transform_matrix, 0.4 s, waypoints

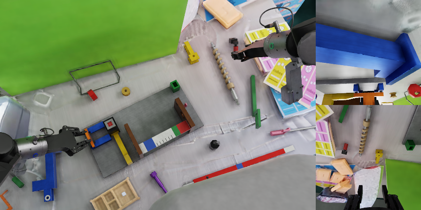R 422 -284 245, 50 8 -86, -16 99 0, 38. L 380 213 63, 10 -70 -70, 99 14 0, 23. Camera 117 64 928, 32 -11 -94, -32 -95 0
right matrix: -0.849 -0.160 0.504 0.422 -0.138 0.987 0.081 -0.284 -0.510 -0.001 -0.860 0.245; gripper: 0.038
left matrix: -0.096 0.990 0.102 0.380 0.697 0.140 -0.704 0.213 -0.711 0.003 -0.703 0.063; gripper: 0.023

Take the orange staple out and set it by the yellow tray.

right matrix: -0.849 -0.160 0.505 0.422 -0.138 0.987 0.081 -0.284 -0.511 -0.001 -0.860 0.245
left matrix: -0.510 0.852 0.113 0.363 0.594 0.444 -0.671 0.223 -0.622 -0.276 -0.733 0.163; gripper: 0.000
